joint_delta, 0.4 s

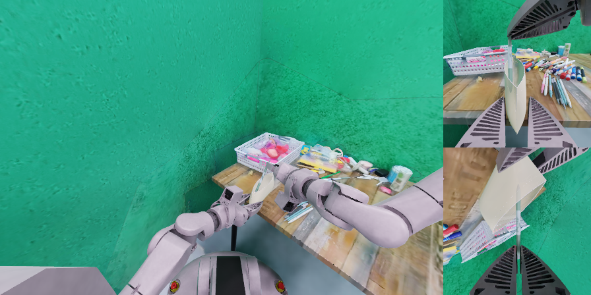R joints 17 -56 -160 -133 -82 -62 41, 336 -163 174, 92 20 -34, -2 89 45, 6. L joints 94 12 25 -112 0 27 -20, 273 -106 49, 66 -67 -35, -71 -70 0, 45. Base. Camera -238 26 589, 87 0 -50, 0 -100 0

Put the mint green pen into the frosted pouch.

R366502565565392490544494 L500500500500500500501497 B500500500
